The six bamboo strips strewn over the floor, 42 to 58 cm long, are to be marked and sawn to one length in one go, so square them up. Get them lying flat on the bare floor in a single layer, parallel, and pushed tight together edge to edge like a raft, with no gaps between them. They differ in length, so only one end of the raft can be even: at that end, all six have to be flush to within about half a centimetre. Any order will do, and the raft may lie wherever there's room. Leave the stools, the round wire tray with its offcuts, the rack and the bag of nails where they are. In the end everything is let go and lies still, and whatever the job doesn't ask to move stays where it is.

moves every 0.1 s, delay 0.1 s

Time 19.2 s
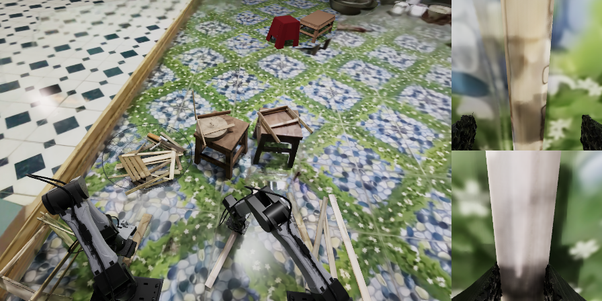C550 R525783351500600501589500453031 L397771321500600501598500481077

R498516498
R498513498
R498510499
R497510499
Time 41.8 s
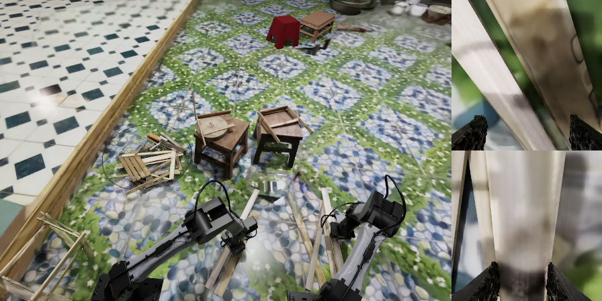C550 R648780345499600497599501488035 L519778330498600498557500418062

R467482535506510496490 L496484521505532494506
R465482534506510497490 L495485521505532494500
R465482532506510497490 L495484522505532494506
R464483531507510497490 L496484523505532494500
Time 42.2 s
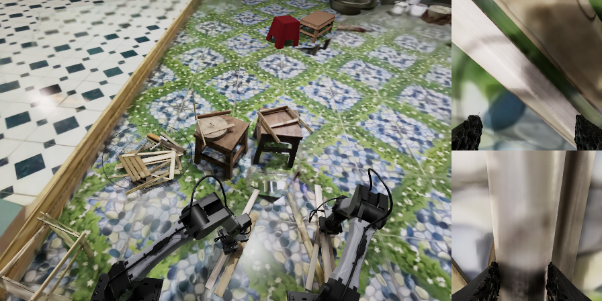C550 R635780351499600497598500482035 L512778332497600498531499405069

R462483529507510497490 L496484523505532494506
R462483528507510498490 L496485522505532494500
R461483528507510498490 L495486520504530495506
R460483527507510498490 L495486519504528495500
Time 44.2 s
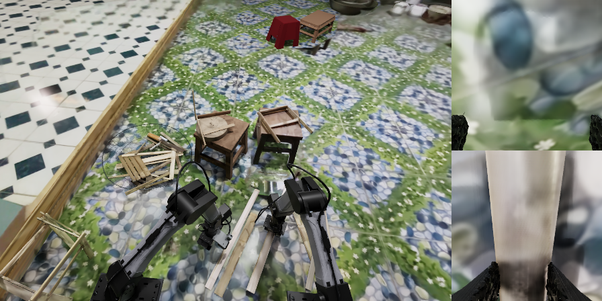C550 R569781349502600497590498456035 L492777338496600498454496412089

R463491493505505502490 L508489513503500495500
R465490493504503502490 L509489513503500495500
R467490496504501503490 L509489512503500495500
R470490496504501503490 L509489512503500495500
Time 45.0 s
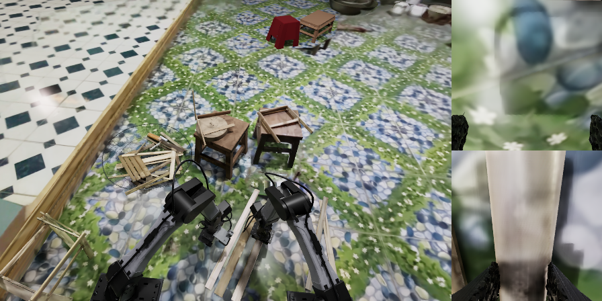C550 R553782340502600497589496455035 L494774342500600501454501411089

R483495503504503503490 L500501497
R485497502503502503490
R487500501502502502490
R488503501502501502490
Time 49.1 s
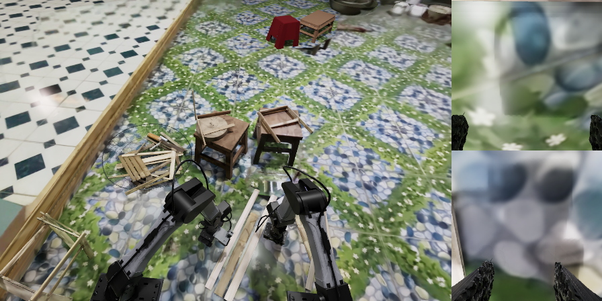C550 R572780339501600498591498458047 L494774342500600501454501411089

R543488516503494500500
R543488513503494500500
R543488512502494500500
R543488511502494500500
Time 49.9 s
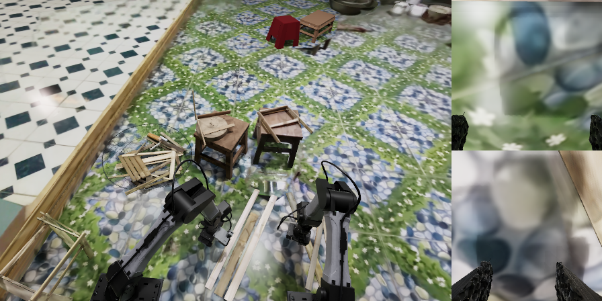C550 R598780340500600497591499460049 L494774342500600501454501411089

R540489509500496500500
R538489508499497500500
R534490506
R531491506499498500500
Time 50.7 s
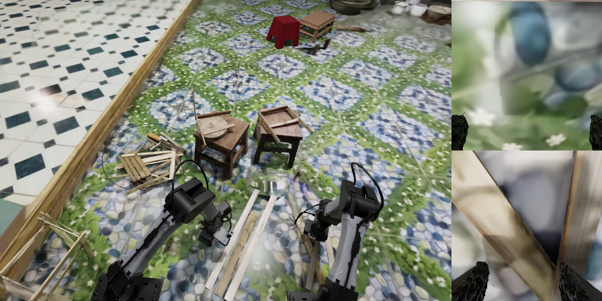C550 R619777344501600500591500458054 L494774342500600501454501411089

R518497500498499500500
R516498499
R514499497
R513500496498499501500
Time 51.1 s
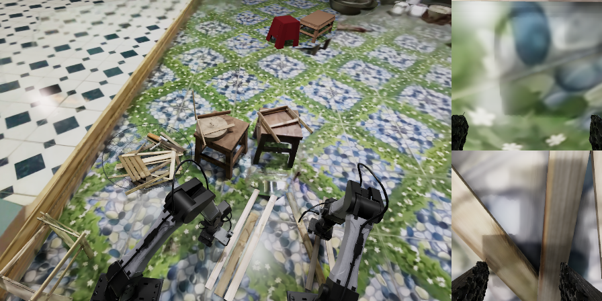C550 R624776346501600502591500458054 L494774342500600501454501411089

R512501495
R512501495
R511501496497499501500
R511500497497499501500
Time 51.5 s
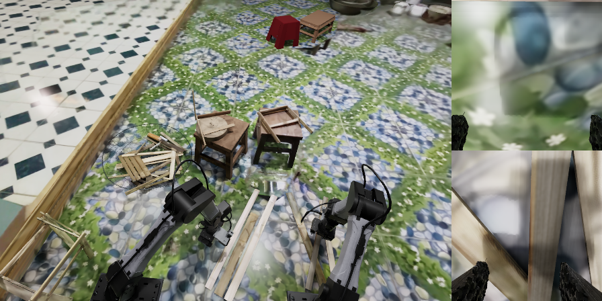C550 R627776346501600502591499458054 L494774342500600501454501411089

R511500497498500501500
R511500497
R510501496
R507501496
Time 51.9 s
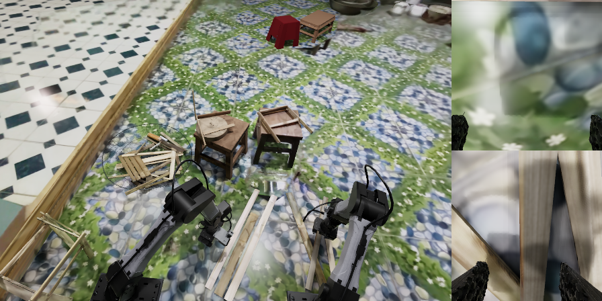C550 R630776346502600502590499457054 L494774342500600501454501411089

R504501496
R503501495
R503501495
R502500496
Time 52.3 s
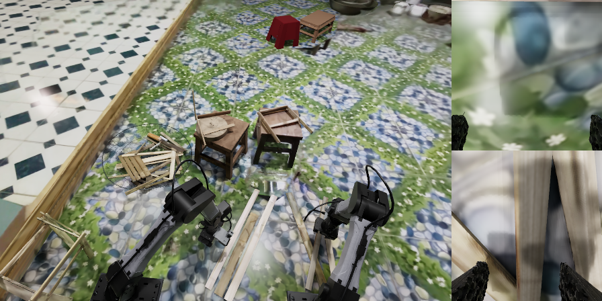C550 R630776346501600501590499457054 L494774342500600501454501411089

R501500497
hold
hold
hold
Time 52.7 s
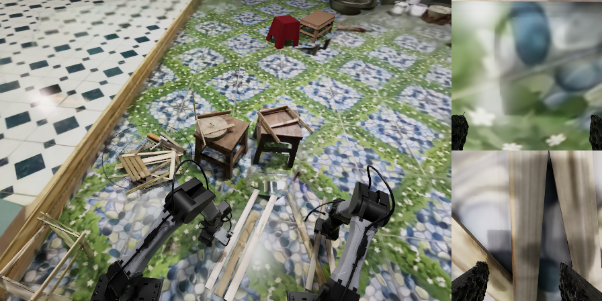C550 R630776345500600500591500458054 L494774342500600501454501411089

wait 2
R501504501
R501507500
R500510500
R500510500
R502508503
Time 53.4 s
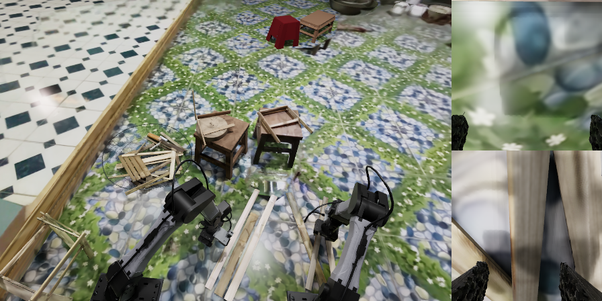C550 R630779344500600498591500458054 L494774342500600501454501411089

R503507505503501498500
R504506507503501498500
R504507507503501498500
R504508508503500498500
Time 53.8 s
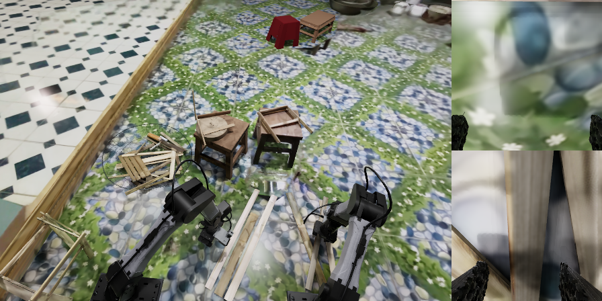C550 R629781343499600497591500458054 L494774342500600501454501411089

R504507508503500498500
R504507507504501498500
R504507508504501498500
R504505508504501498500
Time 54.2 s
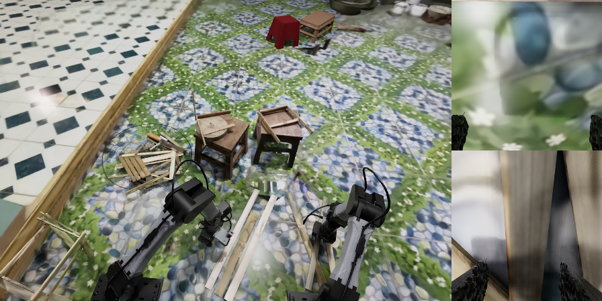C550 R629784343499600497591500458054 L494774342500600501454501411089

R504502508504501498500
R505500508504501498500
R505499508504501498500
R504499508503501498500
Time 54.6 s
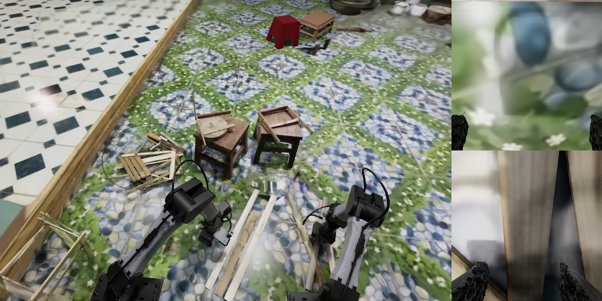C550 R629785343499600497591500458054 L494774342500600501454501411089

R504499508503500498500
R504499507503500498500
R503499506
R502499504
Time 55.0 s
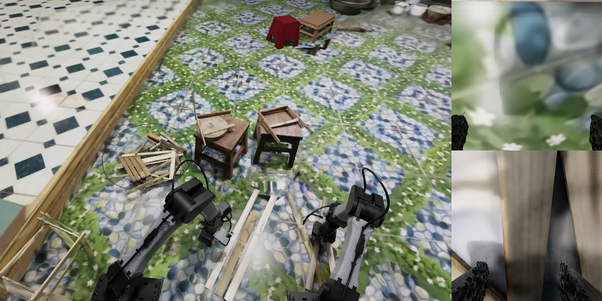C550 R630785345500600499591500458054 L494774342500600501454501411089

hold
hold
hold
hold
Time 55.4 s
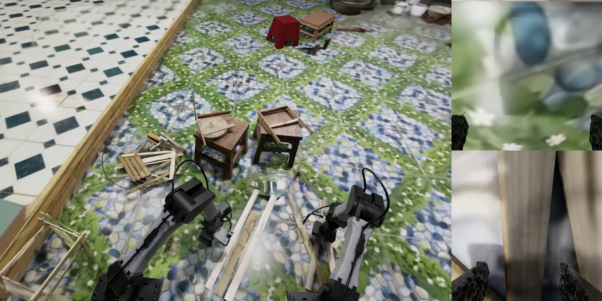C550 R631785345501600500591500458054 L494774342500600501454501411089

R500499499500500500460
R500499500500500500460
R500499500500500500478
R499499499500500500488
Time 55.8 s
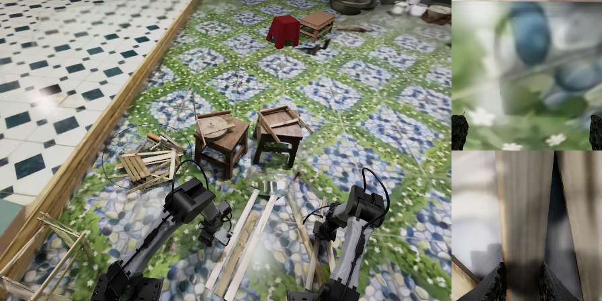C550 R631785345501600500591499458026 L494774342500600501454501411089

R499499499500500500488
R499499499500500500488
R500496500
R500494501
R502484504
R504474507501500499490
R502470503
R500469500500500500490
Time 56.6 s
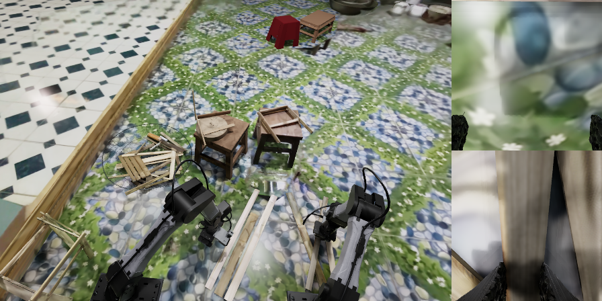C550 R631783345501600501591499458026 L494774342500600501454501411089

R499477500
R499486499
R499490498
R499491498
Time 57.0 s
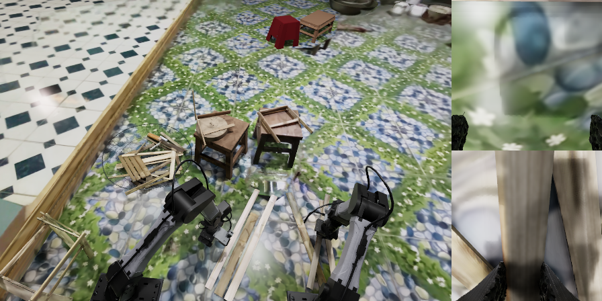C550 R631779345501600502591499458026 L494774342500600501454501411089

R499491499
R500490500
R500491501
R501493502
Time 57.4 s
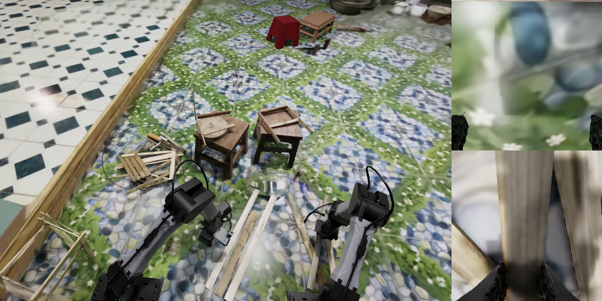C550 R630777345501600500591499458026 L494774342500600501454501411089

R500496501
hold
hold
hold
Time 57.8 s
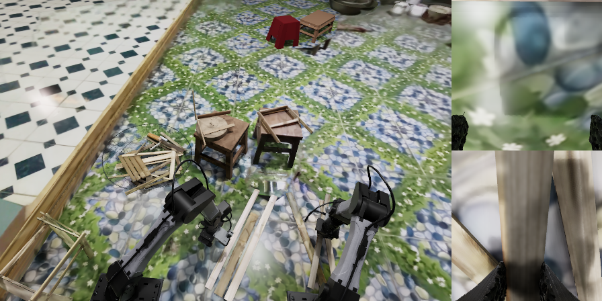C550 R631776345501600500591499458026 L494774342500600501454501411089

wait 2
R493500505501503499490
R485500510503505499490
R474500513503507499490
R466499518505506498490
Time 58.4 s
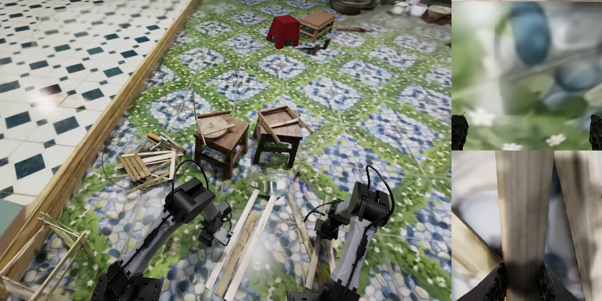C550 R627777344500600499589499454026 L494774342500600501454501411089

R462498519506505498490
R462498518507505498490
R463498515507505499490
R462498512507505499490
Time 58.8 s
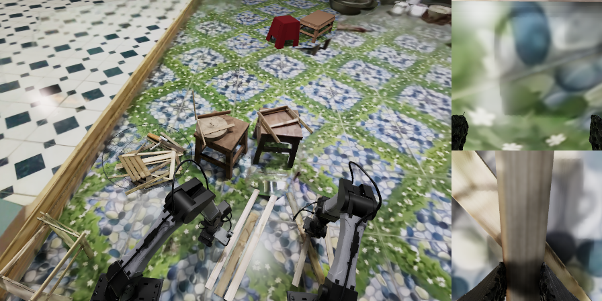C550 R613776346500600499588499453026 L494774342500600501454501411089

R461499509507505499490
R460499506507505499490
R459500504507505500490
R459500502506505500490
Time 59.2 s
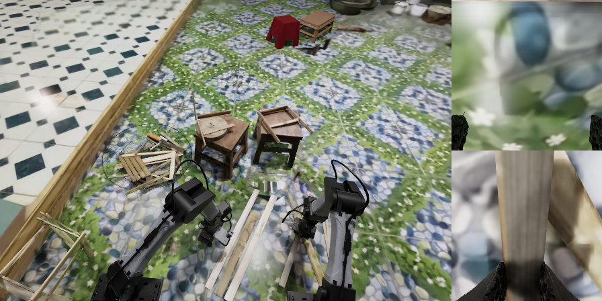C550 R601776344501600500588499452026 L494774342500600501454501411089

R460500500506505501490
R460500499506505501490
R472500502506505501490
R472501501505505501490
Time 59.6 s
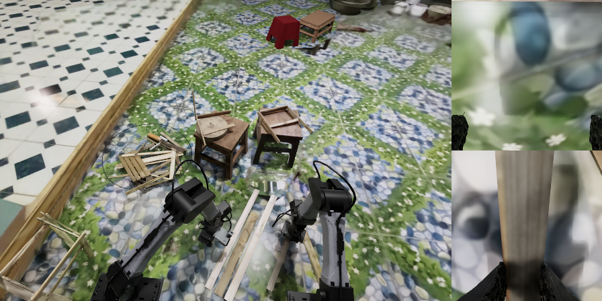C550 R587776340501600500587499451026 L494774342500600501454501411089

R469501499505505501490
R474500500505503501490
R470502496504503501490
R468503494503504502490
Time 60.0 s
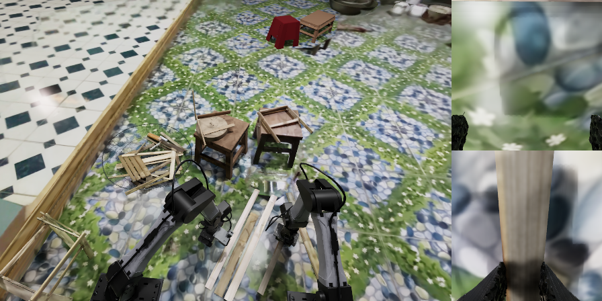C550 R579776336501600500586499450026 L494774342500600501454501411089

R475502497503504502490
R472503494503502502490
R472504493503502501490
R469505490502500501490
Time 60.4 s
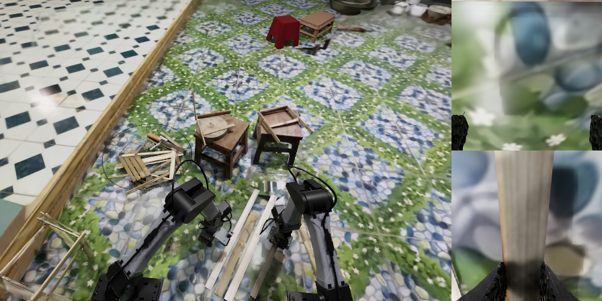C550 R571777333501600500586499448026 L494774342500600501454501411089

R467507488501498501490
R472507490501498501490
R477508490500498501490
R481509491
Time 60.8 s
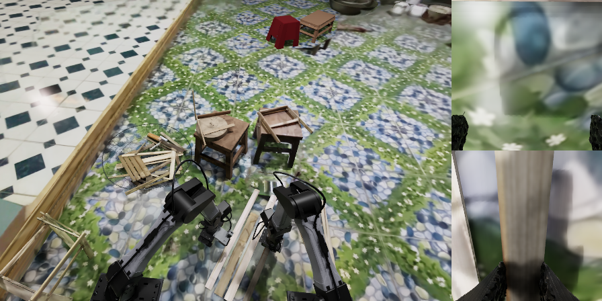C550 R562777330501600500588499452026 L494774342500600501454501411089

R482510492
R485512493
R487514494
R490517496
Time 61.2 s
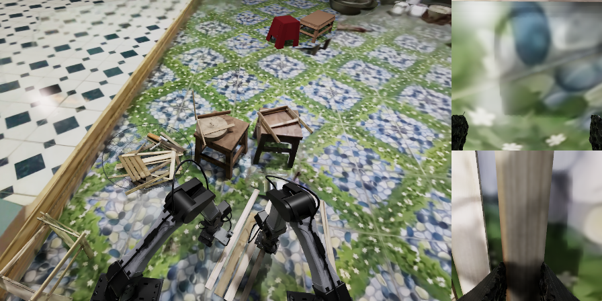C550 R556777328501600501589500453026 L494774342500600501454501411089

R492519495
R495520495
R496520494
R497520495
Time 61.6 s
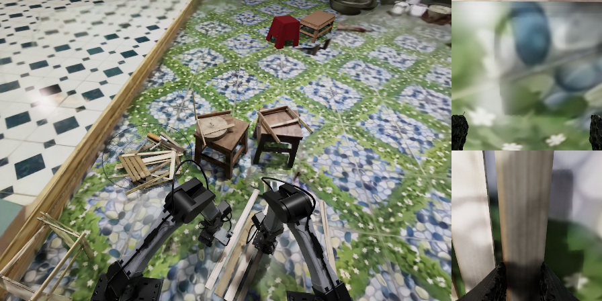C550 R555779328501600500588500453026 L494774342500600501454501411089

R497521496
R497521497
R497520497
R497517496
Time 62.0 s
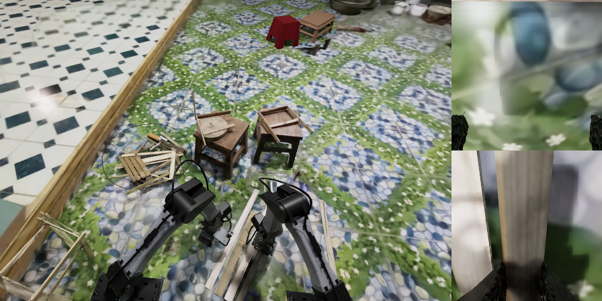C550 R555782328501600500588500452026 L494774342500600501454501411089

R498515495
R498513495
R498513495
R498513495
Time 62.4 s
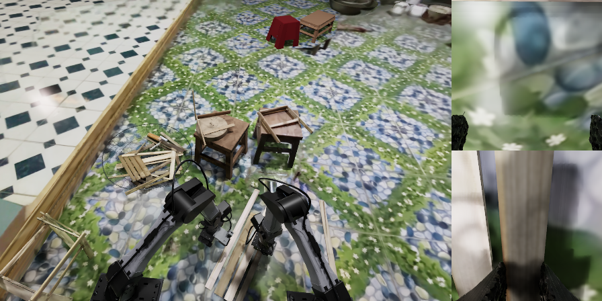C550 R555782328501600501588500452026 L494774342500600501454501411089

R498513495
R499510495
R500505497
R499502501
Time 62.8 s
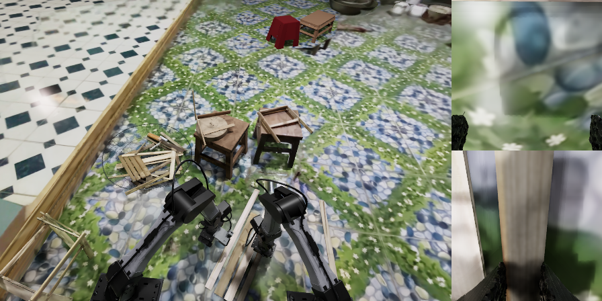C550 R555785327501600500588499453026 L494774342500600501454501411089

R499501502
hold
hold
R501500498
